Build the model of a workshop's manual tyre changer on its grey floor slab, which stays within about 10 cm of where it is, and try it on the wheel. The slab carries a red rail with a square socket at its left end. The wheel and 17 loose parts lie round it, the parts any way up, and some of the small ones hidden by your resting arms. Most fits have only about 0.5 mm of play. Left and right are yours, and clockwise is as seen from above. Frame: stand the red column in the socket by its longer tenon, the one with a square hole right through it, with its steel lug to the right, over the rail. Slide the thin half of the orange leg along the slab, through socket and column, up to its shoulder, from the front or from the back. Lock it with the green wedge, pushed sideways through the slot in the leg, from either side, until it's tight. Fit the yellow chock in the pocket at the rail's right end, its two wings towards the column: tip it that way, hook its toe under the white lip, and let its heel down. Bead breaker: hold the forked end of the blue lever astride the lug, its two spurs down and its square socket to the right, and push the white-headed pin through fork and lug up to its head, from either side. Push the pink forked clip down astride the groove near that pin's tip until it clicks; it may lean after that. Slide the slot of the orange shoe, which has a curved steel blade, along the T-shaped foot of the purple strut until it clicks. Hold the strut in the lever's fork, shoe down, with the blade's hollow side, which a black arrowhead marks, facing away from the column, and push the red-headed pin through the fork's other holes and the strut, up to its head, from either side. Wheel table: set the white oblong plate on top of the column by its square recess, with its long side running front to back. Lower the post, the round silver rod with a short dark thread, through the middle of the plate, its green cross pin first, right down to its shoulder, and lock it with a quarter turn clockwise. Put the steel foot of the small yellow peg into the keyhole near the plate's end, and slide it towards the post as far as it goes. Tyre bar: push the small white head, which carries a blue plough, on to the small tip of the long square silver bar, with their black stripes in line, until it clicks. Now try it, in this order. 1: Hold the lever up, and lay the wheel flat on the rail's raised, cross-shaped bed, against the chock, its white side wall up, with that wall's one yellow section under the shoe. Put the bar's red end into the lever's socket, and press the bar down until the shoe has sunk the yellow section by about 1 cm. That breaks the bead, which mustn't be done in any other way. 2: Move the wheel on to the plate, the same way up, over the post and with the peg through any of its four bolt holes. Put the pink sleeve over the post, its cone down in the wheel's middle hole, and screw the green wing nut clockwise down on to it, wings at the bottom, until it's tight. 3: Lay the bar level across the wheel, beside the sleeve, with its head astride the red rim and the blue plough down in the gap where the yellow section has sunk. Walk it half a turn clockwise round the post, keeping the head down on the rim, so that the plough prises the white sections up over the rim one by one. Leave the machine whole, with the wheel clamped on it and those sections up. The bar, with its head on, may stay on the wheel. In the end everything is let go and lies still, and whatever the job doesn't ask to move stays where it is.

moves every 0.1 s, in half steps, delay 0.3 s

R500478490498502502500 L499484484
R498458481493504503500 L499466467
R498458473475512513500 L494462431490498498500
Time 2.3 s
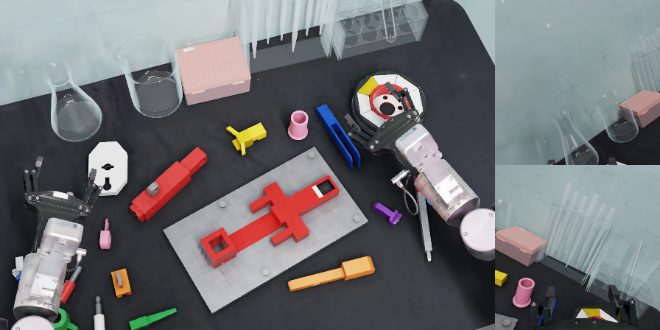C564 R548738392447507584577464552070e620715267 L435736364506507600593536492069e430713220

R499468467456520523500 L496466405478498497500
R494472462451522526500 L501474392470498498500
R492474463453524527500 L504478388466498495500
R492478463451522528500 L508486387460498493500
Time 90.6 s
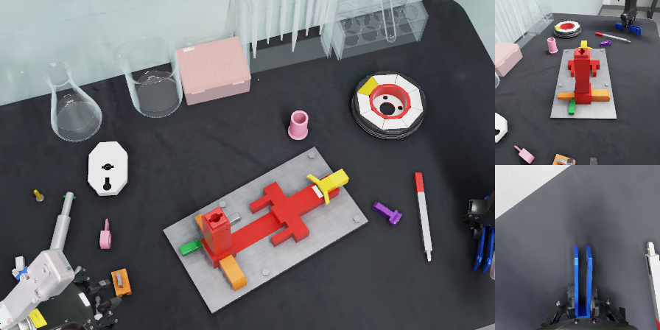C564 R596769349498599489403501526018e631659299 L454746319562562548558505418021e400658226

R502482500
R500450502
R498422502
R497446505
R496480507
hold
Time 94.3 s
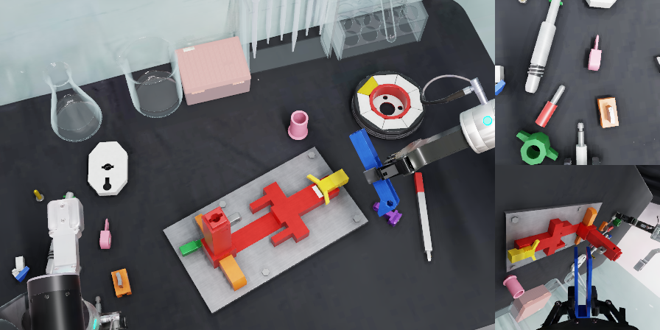C564 R544726356422562489457435437018e633662297 L446766312498598518598499517028e406663245

L502504502500502500473e499512494
L500500500500500500484
L498500498500500500488
L498500498500500500488
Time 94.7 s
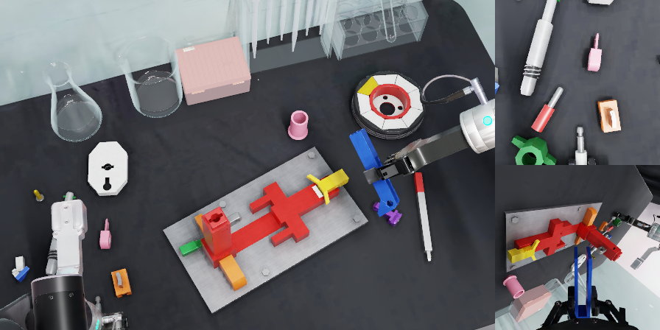C564 R544726356422562489457435437018e633662297 L447769312498598518599499516013e406665246

L498500498500500500488
L500490500
L500480500
L499446504
L499420504
L500442510
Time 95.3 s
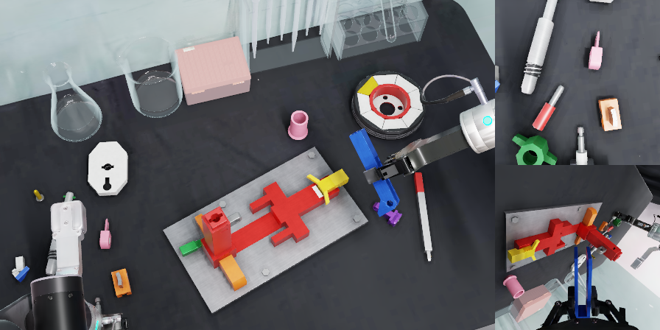C564 R544726356422562489457435437018e633662297 L446767311498598518599499517013e406664245

L500478508
hold
hold
hold
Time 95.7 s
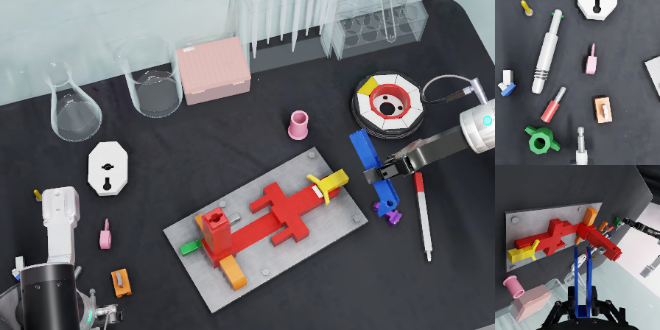C564 R544726356422562489457435437018e632662297 L446758312498598518599499517013e404661242

hold
R492498500491510492490 L513482486501500496490
R485496501481520484490 L526466473502500492490
R467492501477530475490 L550458468507496469490
R456496507474542468490 L567458465512494445490
R449502501473550463490 L566466469513492441490
R449512497470556459490e458448534 L566474478512490443490
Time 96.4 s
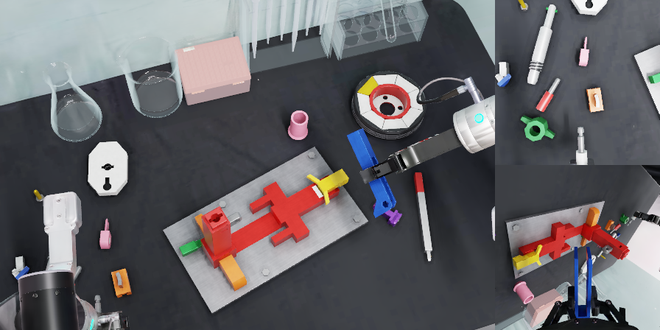C564 R542727357428569493442434452018e631661299 L453752307509598520598487517013e403660236

R453520492467564456490e449446538 L570478491515488442490
R458526487465568454490e440454540 L570484497514486444490
R463528484469568456490e434468541 L571492505514484446490
R462524486477558466490 L573496512516482444490
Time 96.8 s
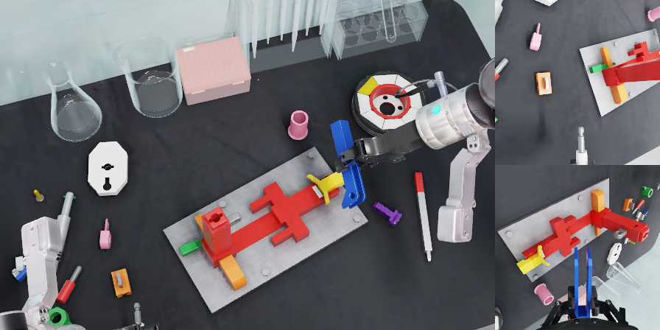C564 R533728360441581504420442485018e625657303 L469745304549581532581444518013e400660222

R464522494481554473490 L575500522518482447490
R466524499481554473490 L578504527515480448490e511562535
R464526496481554475490 L579506540517478448490e521584545
R464528494481554475490 L582510548519476449490
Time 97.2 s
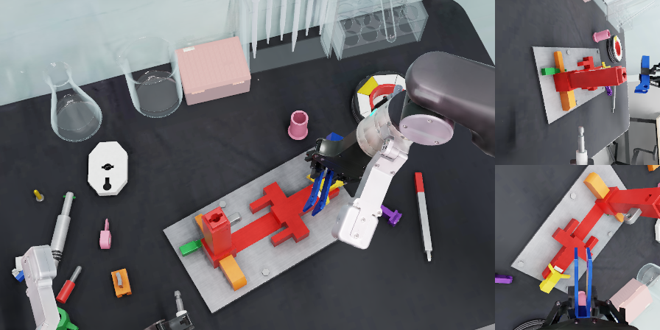C564 R527734358468594508413468537018e611652310 L484741308571549550549414516013e401666222

R462532494481556475490 L580514564522474454490
R459534493480556477490 L577514578522470456490
R456534486487536485490 L552514573514482472490e565600532
R452532484493518492490e431506499 L528516559504494491490e547566510
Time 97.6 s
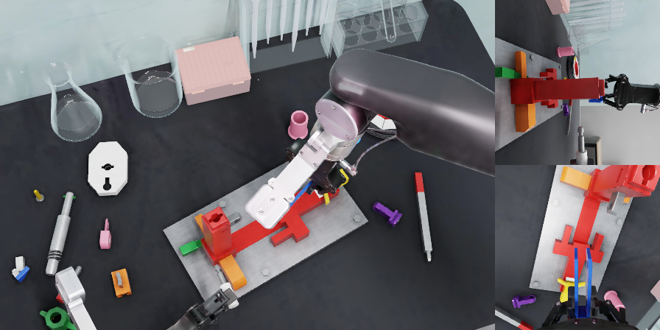C564 R521740358490599503434491574018e594653315 L499740320572513568512401506013e407681231

R472518486497508497490e462496498 L502506539
R496504499 L502500511
R503496505
hold
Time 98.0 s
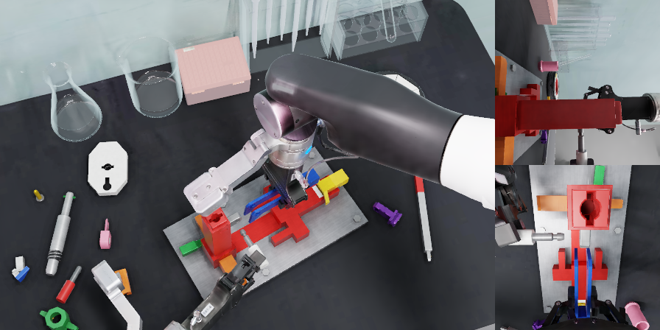C564 R513746355497600498448501585018e580656317 L506742333566500575499400500013e416696237

hold
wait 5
R498500500502500502490
R496500499
R495498497
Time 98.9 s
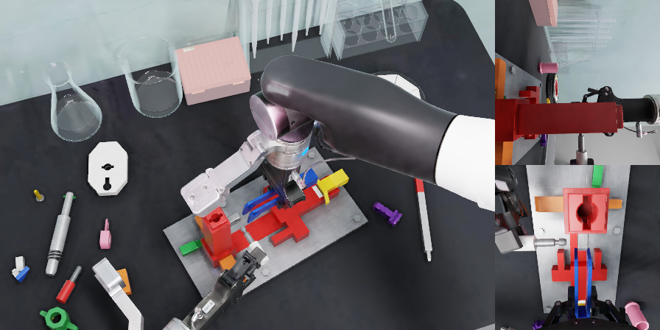C564 R513746356497600498448500586018e579655317 L506742332566500575499400500013e417697237

R491500496e490482498
R487500495e486480499
R494498501
R494500499
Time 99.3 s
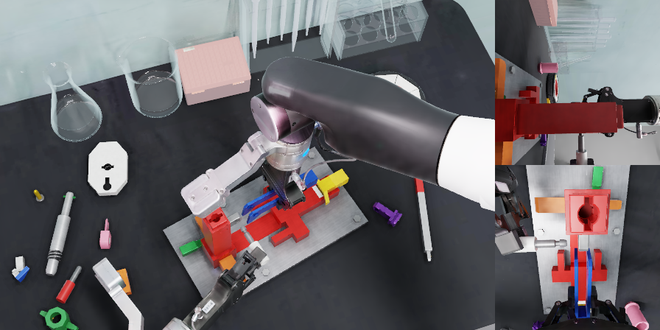C564 R512746354495600498449500586018e579655317 L506742332566500575499400500013e417697237

R495500497
R493500496
R491500496
R487500495e486486497
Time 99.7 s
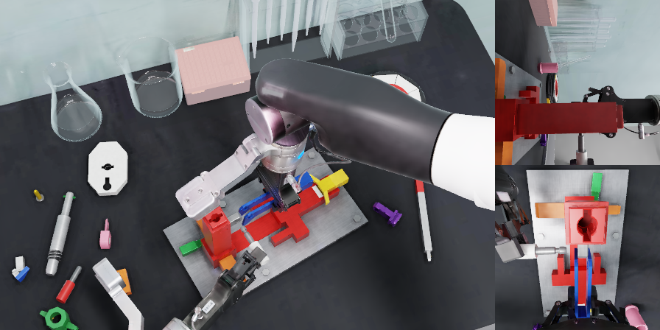C564 R511746354496600498448499586018e577653316 L506742332566500575499400500013e417697237

R487500493e486486497
R490498498
R491500496
R491500496
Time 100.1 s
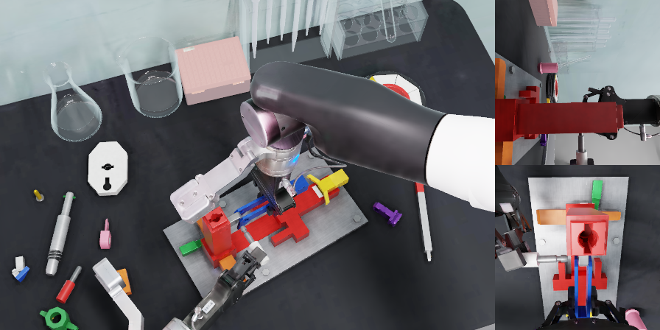C564 R509746353496600498449500586018e576652316 L506742332566500575499400500013e417697237

R493500496
R491500496
R492500498
R494502499
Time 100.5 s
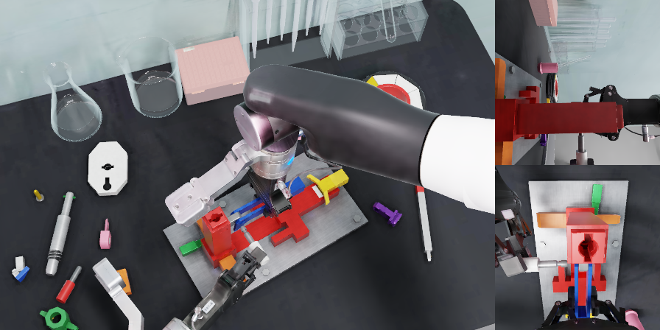C564 R508746352496600498448499586018e574651316 L506742332566500575499400500013e417697237

hold
Re496490499
Re496490499
hold
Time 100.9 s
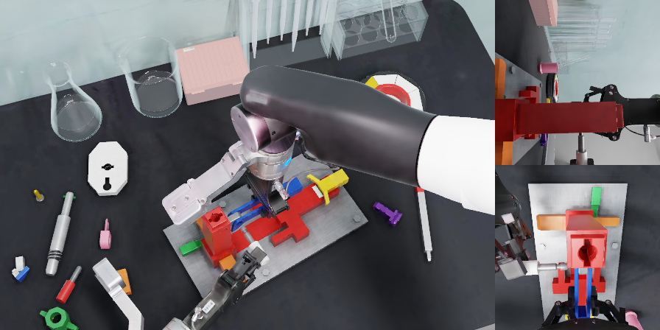C564 R507746352496600499448499586018e574651316 L506742332566500575499400500013e417697237

hold
hold
hold
R500500500
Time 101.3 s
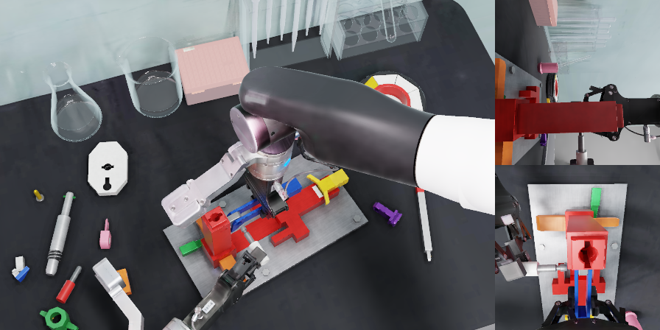C564 R507746352496600499448499586018e573650316 L506742332566500575499400500013e417697237

R498496502498498498490
R498496502
hold
hold
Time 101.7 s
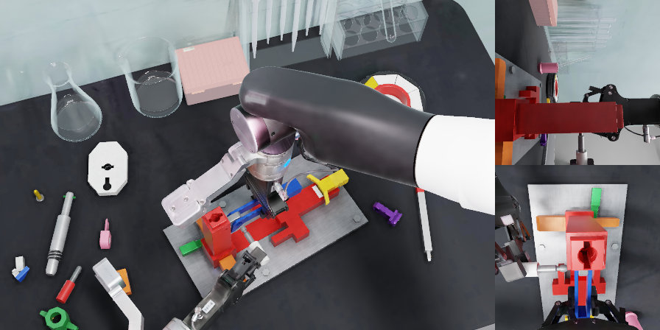C564 R507746352497600498448500585018e573650316 L506742332566500575499400500013e417697238

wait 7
L500502500
L498502500
L496502501
L495500503e506516481
L494500507e507518477
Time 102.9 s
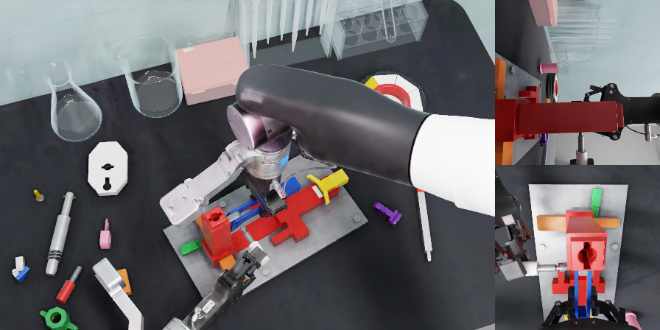C564 R507745352497600498448500585018e572650315 L506742332566500575499400500013e417697237

L490502508
L495502505
L497502505
L497502505e507514487
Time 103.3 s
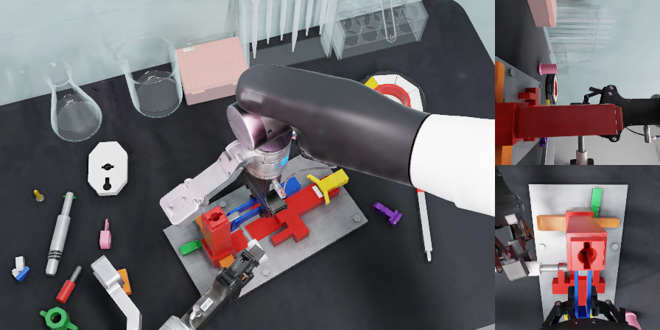C564 R507745352497600498448500585018e572650315 L505742333566500575499400500013e417699235

L497500505e509516486
L495502503
L497502503
L497502505
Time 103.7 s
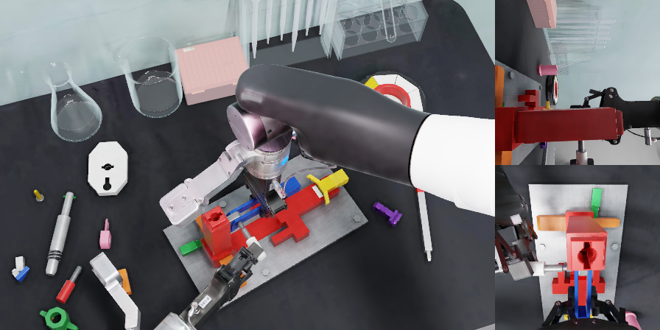C564 R507745352497600498448500585018e572650315 L505742334566499575499400500013e418700234

L497500505
L497500505e508512490
L497498505e509514488
L494498507
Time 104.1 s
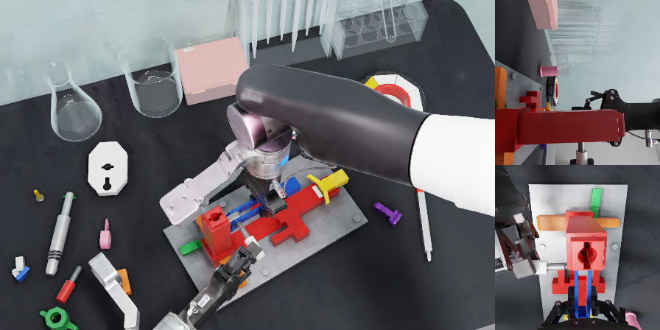C564 R507745352497600498448500585018e572650315 L504743335566500575499400500013e419701232

L497500505
L496500509
L494500511
L494498509
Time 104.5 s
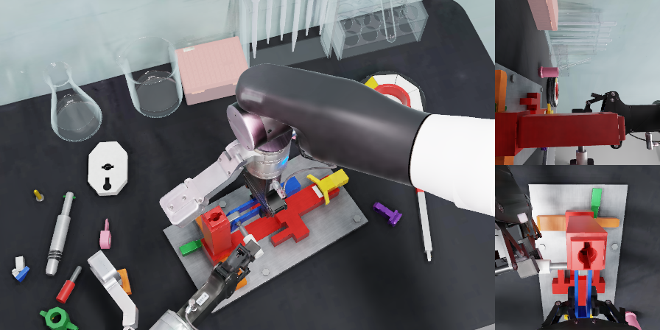C564 R507745352497600498448500585018e572650315 L504742335566500575499400501013e419702231

L500500500
L500500500500500500490
hold
hold
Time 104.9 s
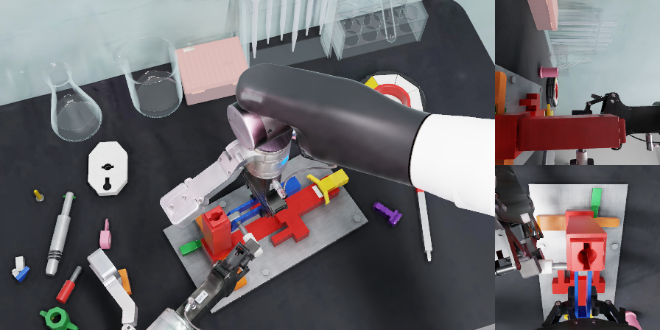C564 R507745352497600498448500585018e572650315 L504743336567500575499400500013e420702232

hold
hold
L503500497
L506500491
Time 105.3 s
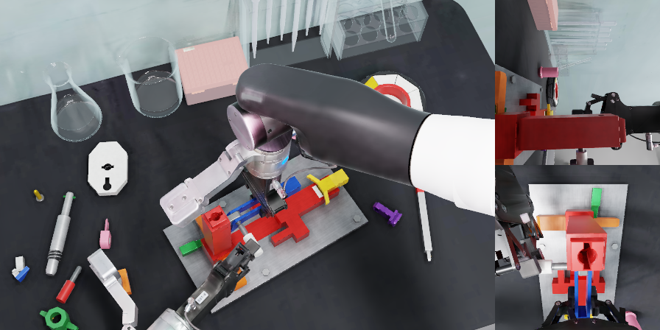C564 R507745352497600498448500585018e572650315 L504743336567500574499400500013e420703231

L506500491
L504500493
L503500497
L503500497
L503500497
L503500497
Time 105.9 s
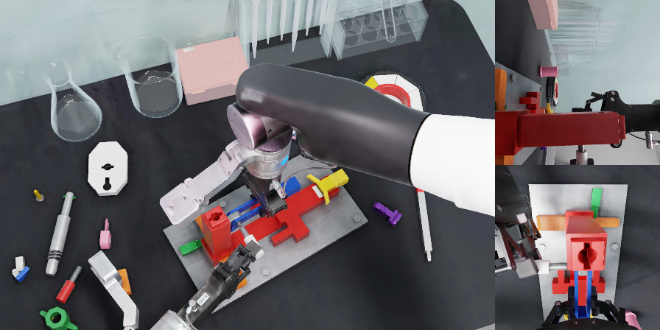C564 R507745352497600498448500585018e572650315 L504742335567500575499400500013e420703231

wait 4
L498500502
hold
L497500503
L497500505
L497500505
L496500507e508510491
L496498507e508512490
L496498507
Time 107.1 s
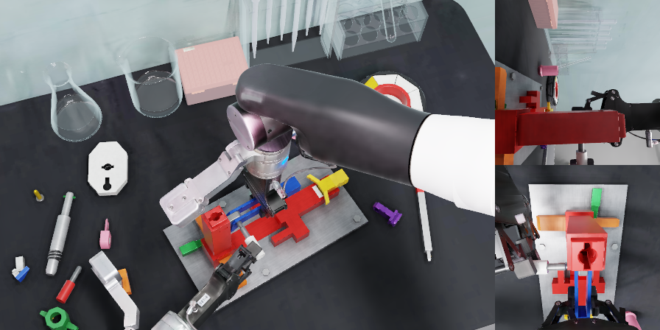C564 R507745352497600498448500585018e572650315 L504743335567500574499400500013e420703231

L496498509
L496500511
L496500511
L500500500
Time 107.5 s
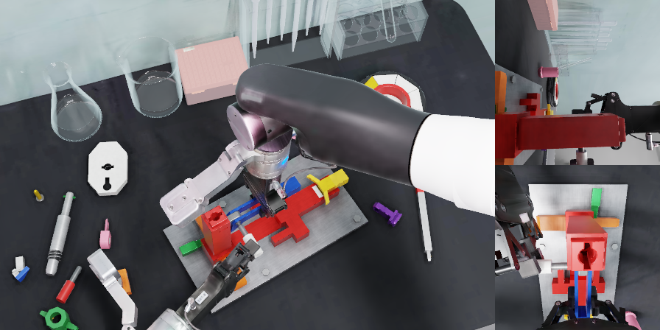C564 R507745352497600498448500585018e572650315 L504743336567500574499400501013e421704230

L500500500500500500490
hold
hold
hold
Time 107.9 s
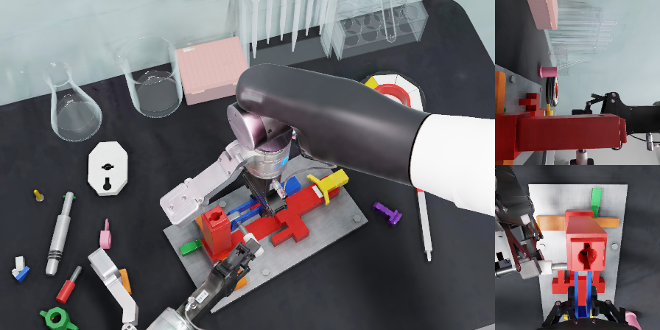C564 R507745352497600498448500585018e572650315 L504743336567500574499400501013e421704230

hold
L500500498
L503500497
L504500493
L506500491
L504500493
L503500497
hold
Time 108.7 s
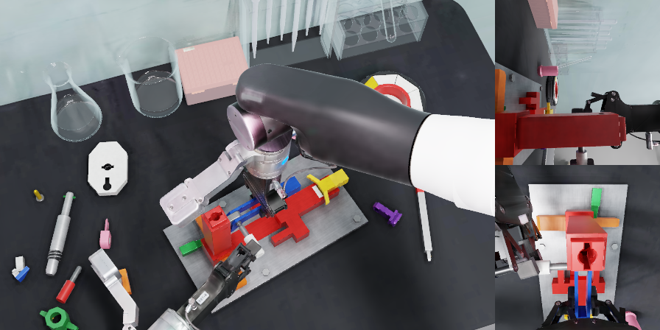C564 R507745352497600498448500585018e572650315 L505742335567499574499400500013e421704230

hold
L500500498500502502490
L498500498500504502490
hold
hold
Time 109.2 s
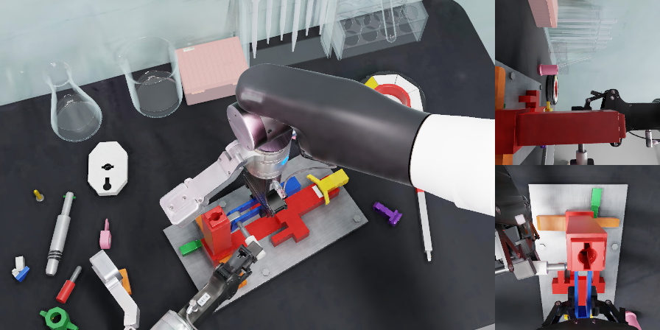C564 R507745352497600498448500585018e572650315 L505743334568500574499400501013e420704230

L498500502
L497500503
L495500505
L497500505
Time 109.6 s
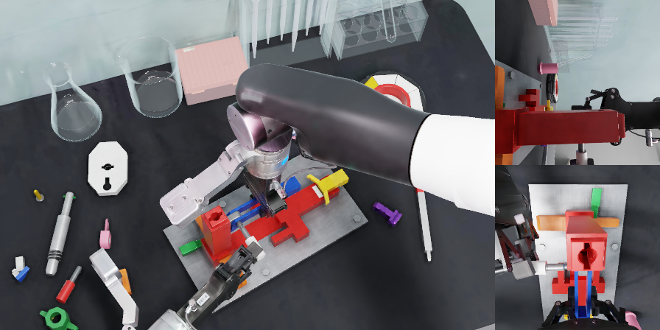C564 R507745352497600498448500585018e572650315 L505742334569500573499400501013e420703230

L497498505e506508493
L497498505e508510491
L496498507
L496498511
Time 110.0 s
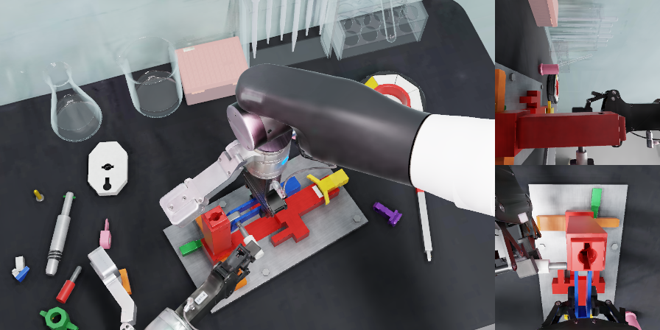C564 R507745352497600498448500585018e572650315 L504742335569501572500400501013e420704230

L496498509
L496498507
L500500500
hold
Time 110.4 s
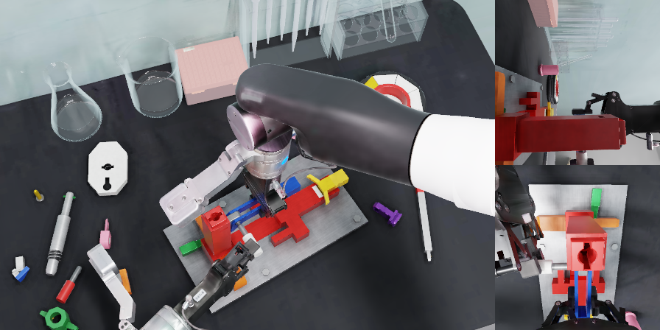C564 R507745352497600498448500585018e572650315 L504742336569500572499400501013e421704229

hold
hold
hold
L502500498
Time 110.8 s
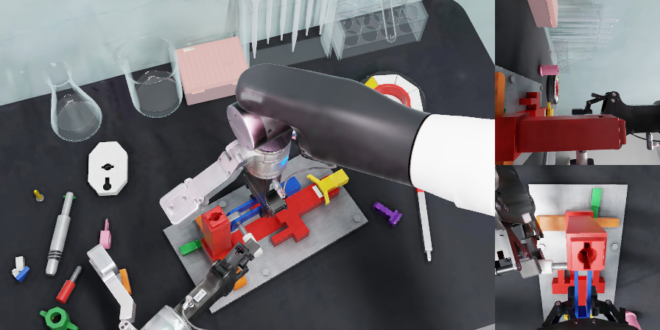C564 R507745352497600498448500585018e572650315 L504742336569500572500400501013e421705229

L503500495
L504500493
L504500493
L503500495
hold
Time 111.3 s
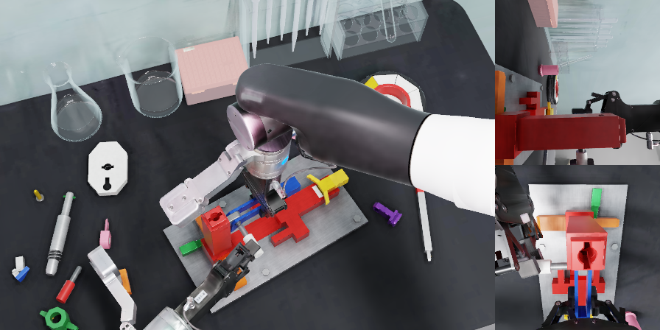C564 R507745352497600498448500585018e572650315 L504742335569500573499400501013e421705229

hold
hold
hold
L500502500
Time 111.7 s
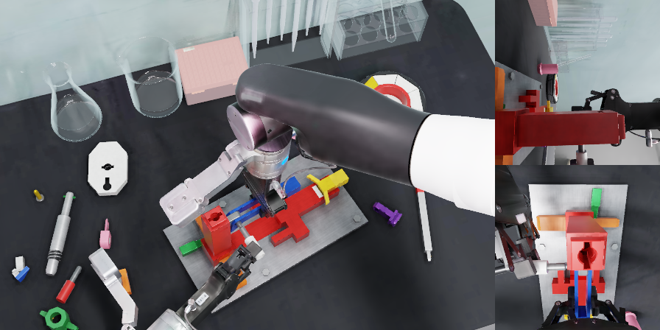C564 R507745352497600498448500585018e572650315 L505742334569500573499400501013e421705228

L498500500500502500490
L498500502
L497500505
L497500505
L497498505
L497498505
L496500507
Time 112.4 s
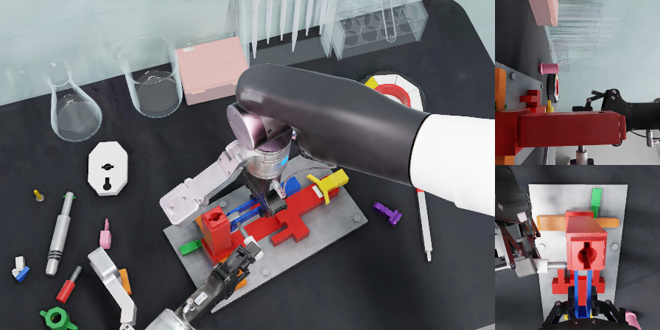C564 R507745352497600498448500585018e572650315 L504743335569500572500400501013e421704229

L494500511
L493500513
L494500511
L494500509
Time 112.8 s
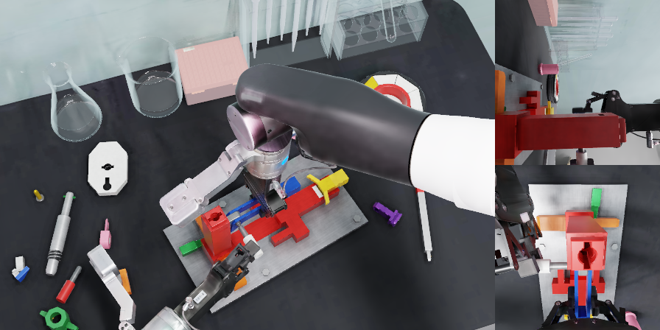C564 R507745352497600498448500585018e572650315 L504743335570500572500400501013e421704229

L500500500
hold
hold
hold
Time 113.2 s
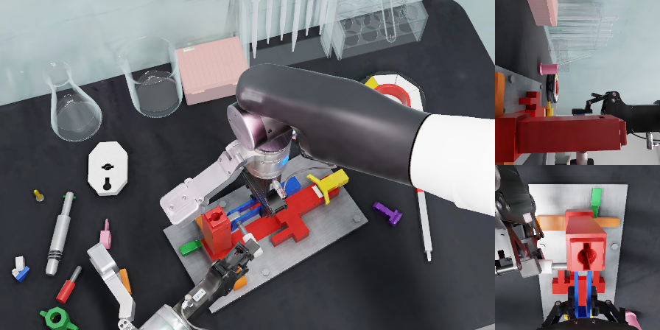C564 R507745352497600498448500585018e572650315 L504743336570500572499400501013e421705230

hold
L503500497
L506500491
L504500493
L503500497
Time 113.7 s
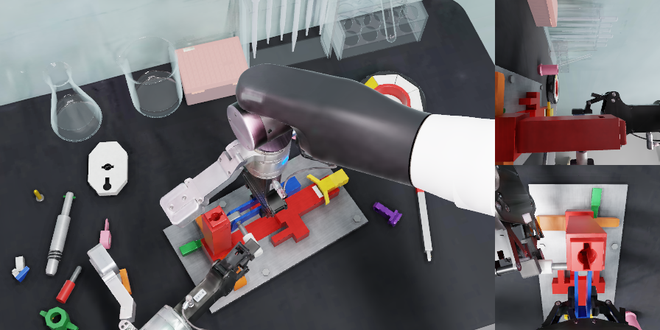C564 R507745352497600498448500585018e572650315 L504743335569500572499400501013e421705229

hold
hold
hold
L504498499
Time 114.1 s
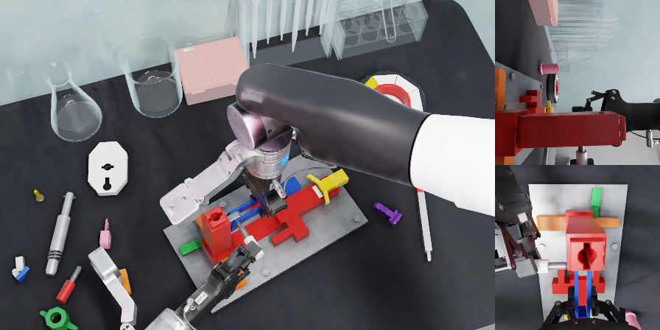C564 R507745352497600498448500585018e572650315 L505743335569500572499400501013e421705229

L502498500
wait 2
L499498504
L499498506
L497500505
L497498505
L499498506
L496498509
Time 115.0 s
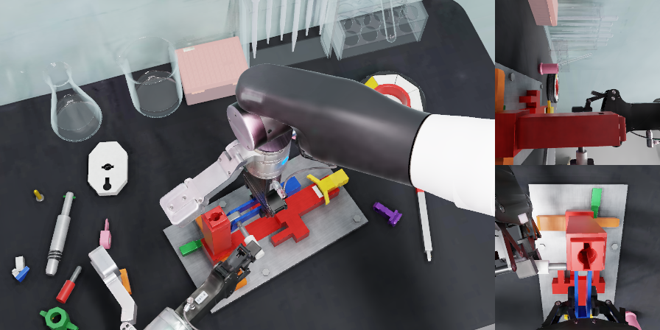C564 R507745352497600498448500585018e572650315 L504743335569500572500400501013e421705229

L493498513
L496498511
L500500500
L500500500500500500490
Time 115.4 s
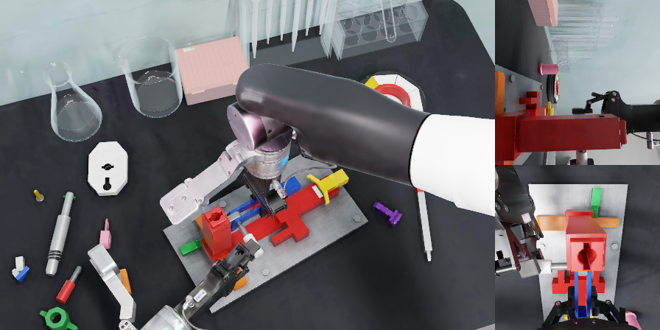C564 R507745352497600498448500585018e572650315 L504743336570500572499400501013e421705229

hold
hold
hold
hold
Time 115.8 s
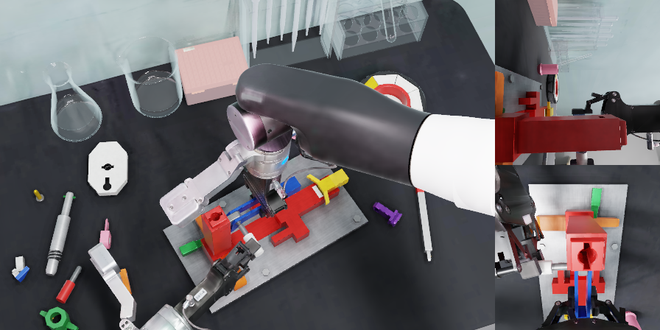C564 R507745352497600498448500585018e572650315 L504743336570500572499400501013e421705230

L500500498
L503500495
L506500491
L506500489
L504500493
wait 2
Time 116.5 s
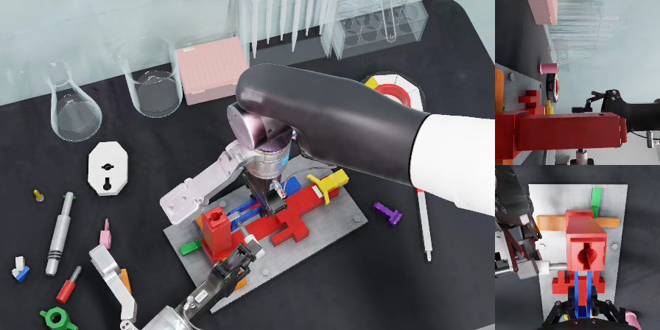C564 R507745352497600498448500585018e572650315 L505742335570500571499400501013e421705229

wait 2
L498500498500502500490
L496500499
L495498503
L497498505
L497498505
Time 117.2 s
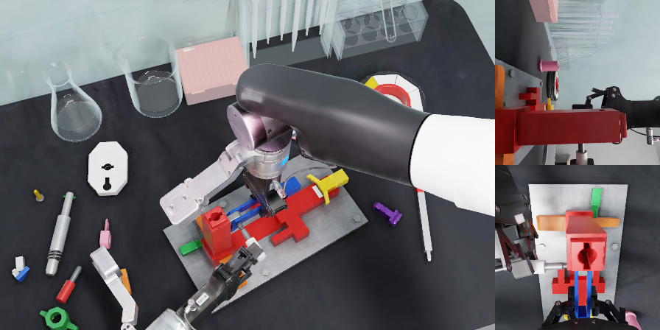C564 R507745352497600498448500585018e572650315 L505743334570500571499400501013e421704229

L497498505
L496498507
L496498507
L496498507
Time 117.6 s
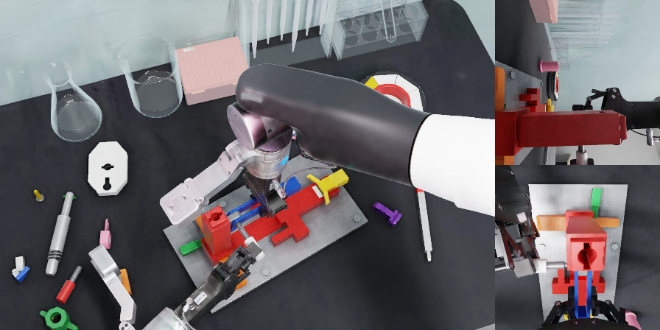C564 R507745352497600498448500585018e572650315 L504743334571500571500400501013e421704229

L494498511
L491498514
L492498510
L494500507
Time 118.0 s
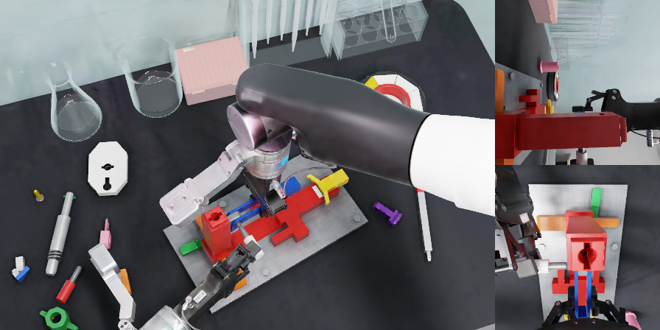C564 R507745352497600498448500585018e572650315 L504743335571500571500400501013e421704230

L494500509
L494500511
L500500500
L500500500500500500490
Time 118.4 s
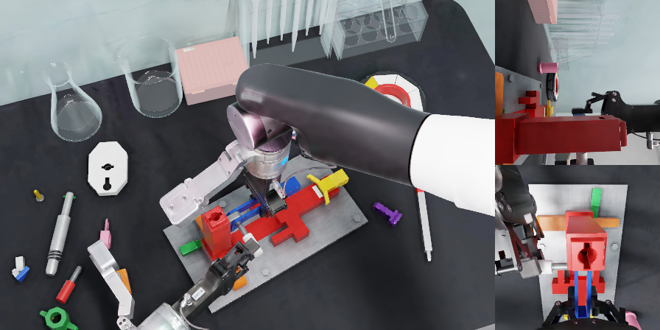C564 R507745352497600498448500585018e572650315 L504742336571500570499400501013e421704230

hold
hold
hold
hold
